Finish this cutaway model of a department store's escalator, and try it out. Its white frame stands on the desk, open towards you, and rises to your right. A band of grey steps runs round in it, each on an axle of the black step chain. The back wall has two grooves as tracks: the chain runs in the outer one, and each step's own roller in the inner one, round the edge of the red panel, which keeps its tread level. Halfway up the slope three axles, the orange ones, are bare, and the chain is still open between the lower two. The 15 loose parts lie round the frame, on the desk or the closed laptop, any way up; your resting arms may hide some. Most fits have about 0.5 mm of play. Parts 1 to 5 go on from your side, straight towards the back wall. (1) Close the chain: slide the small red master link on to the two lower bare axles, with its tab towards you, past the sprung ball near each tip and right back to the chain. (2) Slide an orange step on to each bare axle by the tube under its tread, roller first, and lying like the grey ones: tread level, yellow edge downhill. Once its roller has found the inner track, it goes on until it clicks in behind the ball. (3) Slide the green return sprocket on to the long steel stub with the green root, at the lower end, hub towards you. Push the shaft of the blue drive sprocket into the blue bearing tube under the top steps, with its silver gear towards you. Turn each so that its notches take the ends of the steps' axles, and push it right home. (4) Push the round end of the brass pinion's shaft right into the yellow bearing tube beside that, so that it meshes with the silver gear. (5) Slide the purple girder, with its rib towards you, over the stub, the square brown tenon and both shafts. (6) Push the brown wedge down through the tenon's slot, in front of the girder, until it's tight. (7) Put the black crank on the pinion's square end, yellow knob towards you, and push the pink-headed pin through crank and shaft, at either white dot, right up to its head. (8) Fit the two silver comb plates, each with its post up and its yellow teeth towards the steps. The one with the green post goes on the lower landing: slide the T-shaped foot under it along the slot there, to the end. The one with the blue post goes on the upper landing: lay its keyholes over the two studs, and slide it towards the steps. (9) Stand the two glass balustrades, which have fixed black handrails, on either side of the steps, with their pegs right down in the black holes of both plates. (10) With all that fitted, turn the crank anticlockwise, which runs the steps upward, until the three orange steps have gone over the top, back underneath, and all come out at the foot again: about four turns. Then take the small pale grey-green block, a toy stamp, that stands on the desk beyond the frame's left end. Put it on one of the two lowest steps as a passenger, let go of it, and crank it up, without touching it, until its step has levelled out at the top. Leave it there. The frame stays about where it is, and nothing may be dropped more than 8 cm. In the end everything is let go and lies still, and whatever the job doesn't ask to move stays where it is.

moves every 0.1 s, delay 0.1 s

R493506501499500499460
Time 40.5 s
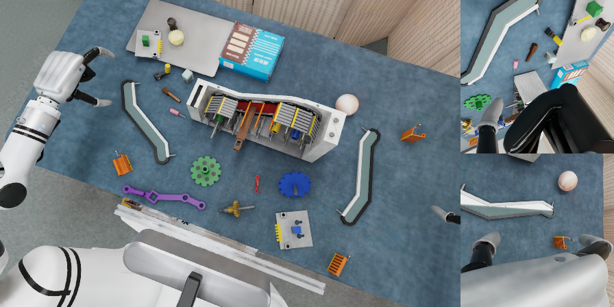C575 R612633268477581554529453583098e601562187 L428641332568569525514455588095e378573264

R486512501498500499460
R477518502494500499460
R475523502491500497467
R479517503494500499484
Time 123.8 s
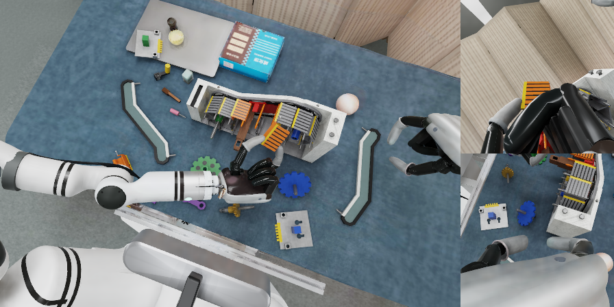C575 R576616281449585507506495600023e586520206 L520632290544480588580554473038e399602273

R529511488510508496500 L493508501491497495490
R527511488508508497500 L493508501492497496490
R528512488508508496500 L493508501491497496490
R529512488510507495500 L493509501489497495490
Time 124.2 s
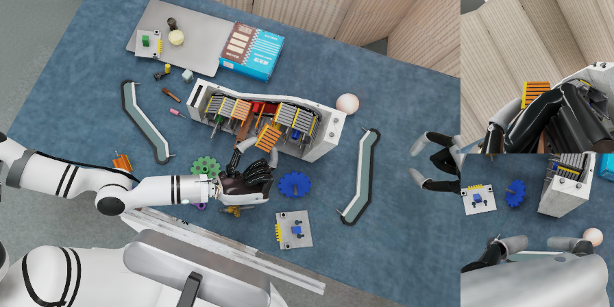C575 R587620277456587524515481597023e593530205 L517636290538490592584544470038e401602275

R528512487509507496500 L494508500491498496490
R527514488509507496500 L494508500491498496490
R528516488509508496500 L493508500489498495490
R527516488509508496500 L494508500490498495490
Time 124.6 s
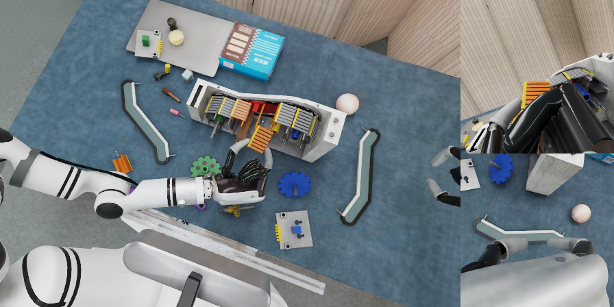C575 R599626273465585540523467592023e600544202 L513640291534502594588533467038e402602276

R527516489509507495500 L494508500490498495490
R527517489508507495500 L494508500490498495490
R524517490507507496500 L494507500491499495490
R514510494505504498500 L497504500495499497490
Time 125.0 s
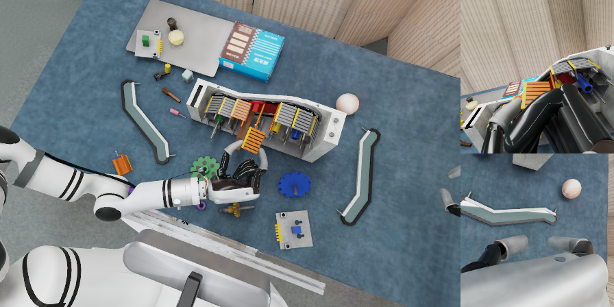C575 R611633269476582552529454584023e603557198 L511644291532514594591522465038e403603277

R504504497 L495506500492499496490
L492511501486498494490
L494507501492499496490
L496505500493500496490
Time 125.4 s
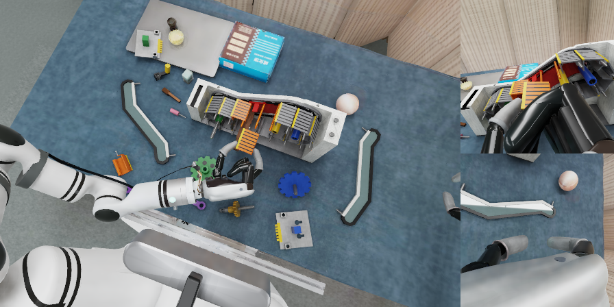C575 R612634268477581554530453583023e603562197 L508647292531523592593512465038e405603277

L496507500491500495490
L496507500493499496490
L497504499494499497490
L498505501495500498490
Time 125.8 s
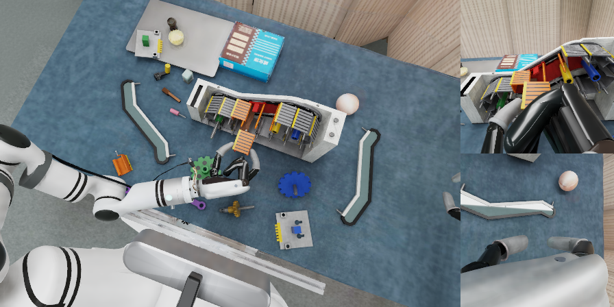C575 R612634268477581554530453583023e603562196 L506650292532532589594503465038e406604277

L499506503497500498490
L501505503
L501504501498500499490
L501502500
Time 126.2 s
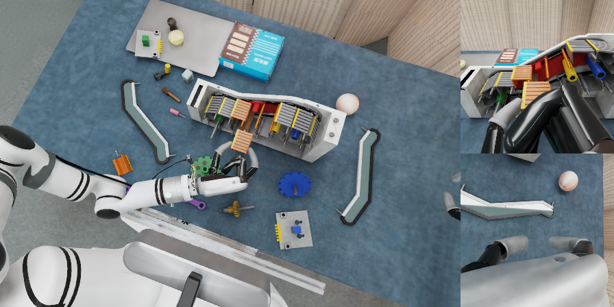C575 R612634268476581554530453583023e603562196 L506652293532534588594500466038e407605277

hold
hold
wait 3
L501500502
L502500504500501500490
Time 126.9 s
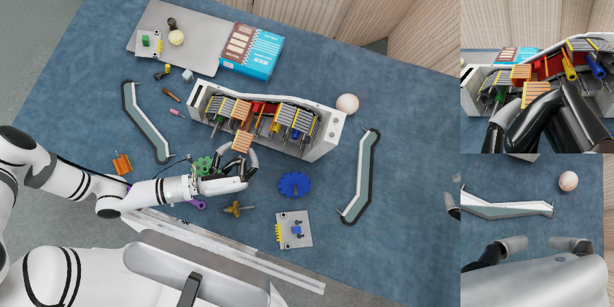C575 R612634268476581554530453583023e603562196 L506652293533535588594499465038e407605277

L502500505
L501499506501501501490
L501499507
L502499507
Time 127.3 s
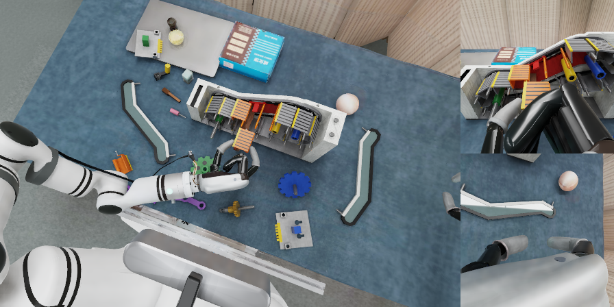C575 R612634268476581554530453583023e603562196 L507652295534535587593500464038e408604278

L502499506
L501500506
L500500505
L500500504
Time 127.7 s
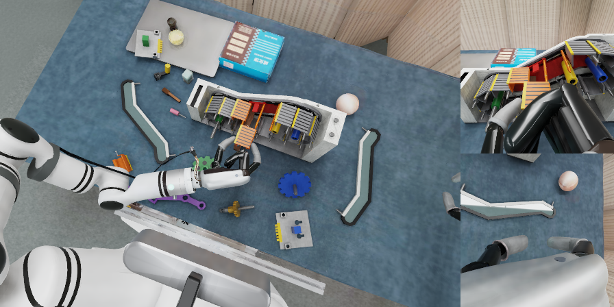C575 R612634268476581554530453583023e603562196 L508652297534535587593500464038e409604279

L501500504
L501500504
L501500504
L500500504
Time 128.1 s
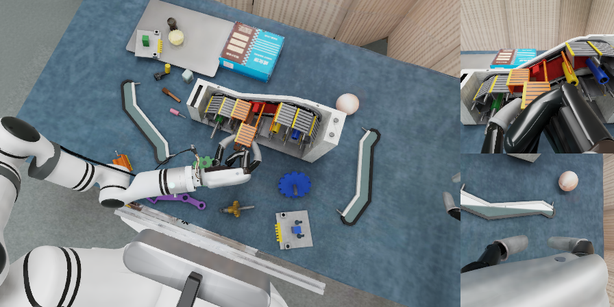C575 R612634268476581554530453583023e603562196 L508652297534535587593500464038e409604280

L500500503
L500500503
L499501502
L499501502
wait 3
L500500502
L501500503
L503500505
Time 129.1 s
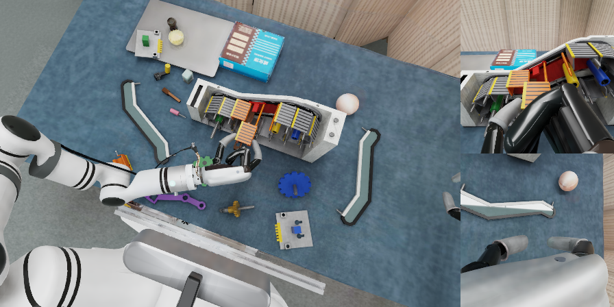C575 R612634268476581554530453583024e603562196 L508652299534535587593500464038e410603280

L503500506
L502500505
L502500504
L502500504
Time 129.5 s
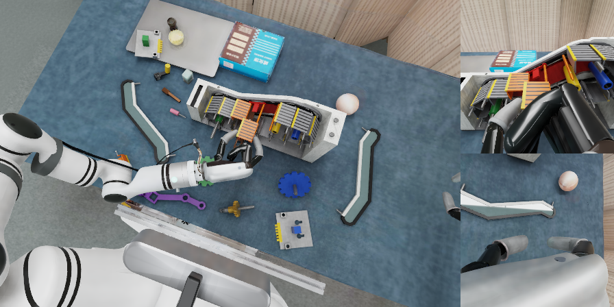C575 R612634268476581554530453583024e603562196 L509652301534535587593500464038e411603281

L502500504
L501500503
L501500502
L501500502
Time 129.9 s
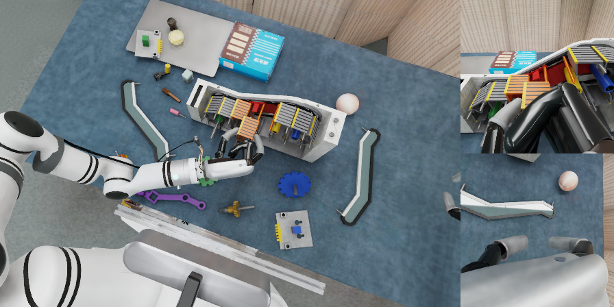C575 R612634268476581554530453583024e603562196 L510652302534535587593500464038e411603282

L501500502
L501500503
L502500503
L502500504
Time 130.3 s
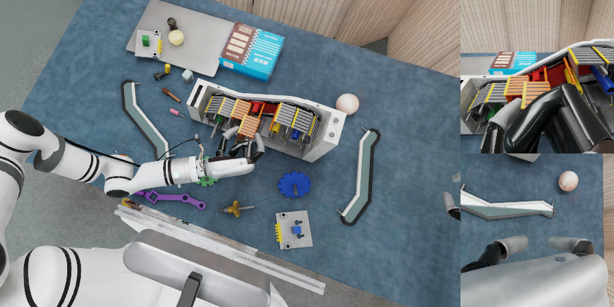C575 R612634268476581554530453583024e603562196 L510652303534535587593500464038e412602282

L502500504
L502500505
L503500506
L503499507
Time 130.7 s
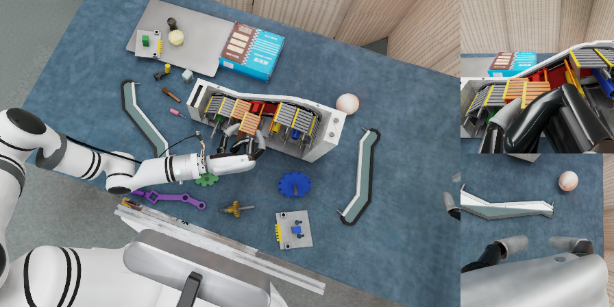C575 R612634268476581554530453583024e603562196 L511652305534535587593500464038e413602283

L502499505
L502500505
L503500506
L503500505
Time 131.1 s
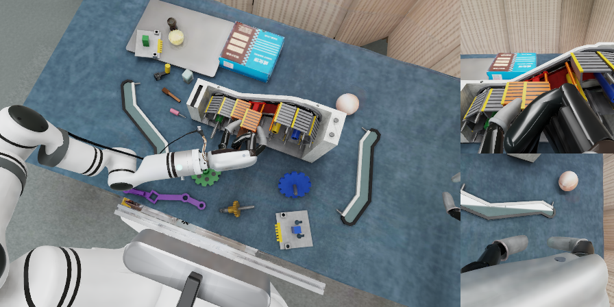C575 R612634268476581554530453583024e603562196 L512652308534535587593500464038e414601284

L503499505
L503499506
L502500505
L502500505
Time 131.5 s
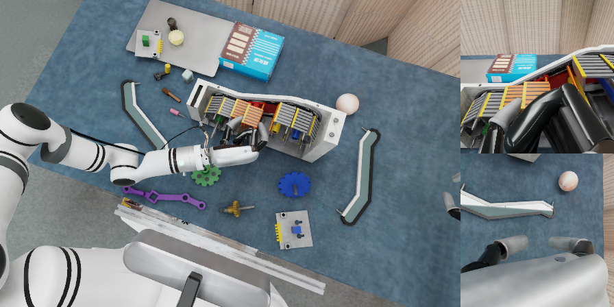C575 R612634268476581554530453583024e603562196 L512652310534535587593500464038e415601285

L503499505
L503499504
L502499503
L502499502
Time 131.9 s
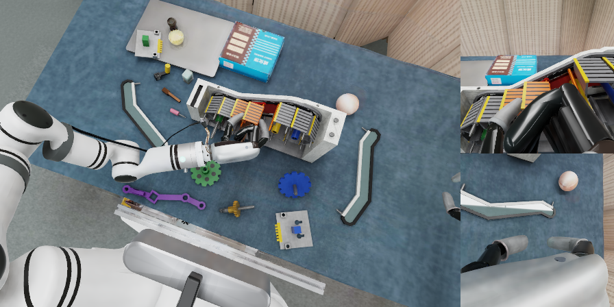C575 R612634268476581554530453583024e603562196 L513652312534535587593501464038e416601286

L502499502500501500490
L502499502
L502499502
L502499502
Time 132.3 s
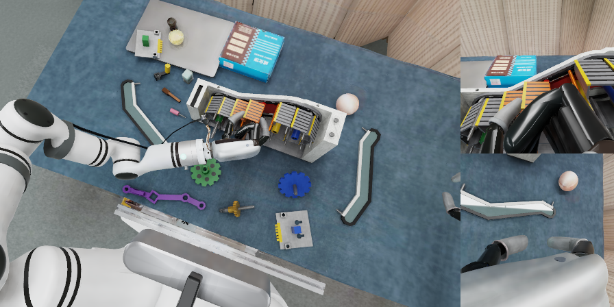C575 R612634268476581554530453583024e603562196 L513652313534535587593501463038e417600286

L502499502
L502499501500500500490
L500500500
hold
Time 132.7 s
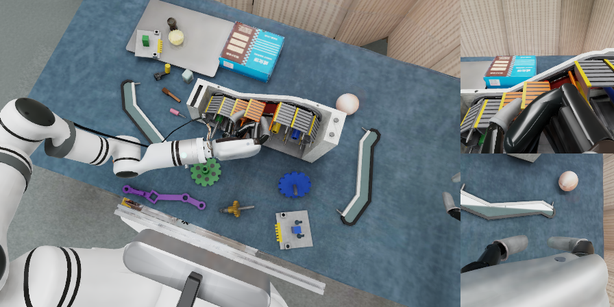C575 R612634268476581554530453583024e603562196 L514652313534535587593501463038e417600286

L499500499
L499499499
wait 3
L500499499500500500519
L500499499500500500519
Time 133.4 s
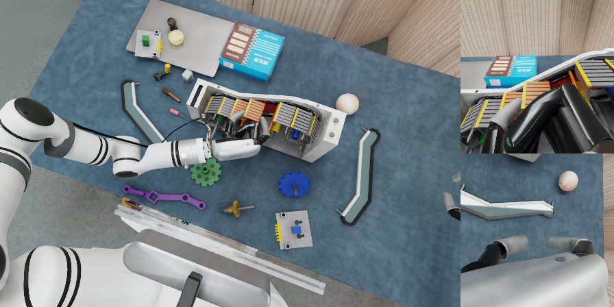C575 R612634268476581554530453583024e603562196 L513652313534536587593501463038e417600286

L500500500500500500515
L500500499500500500506
hold
hold
